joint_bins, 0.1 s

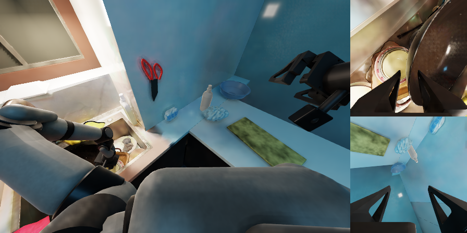R joints 46 69 126 -142 26 -40 -85, 324 -254 441, 79 1 -62, 30 87 39, 89. L joints 55 139 27 -112 -40 -41 -46, 272 459 -37, -28 48 -83, 1 87 49, 39. Torso joints 640. Base. Camera 63 61 591, 70 -1 -72, -1 -100 0

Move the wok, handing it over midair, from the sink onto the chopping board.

128 128 128 128 128 128 128 252 129 133 125 128 128 131 132 112 128 128 128 128
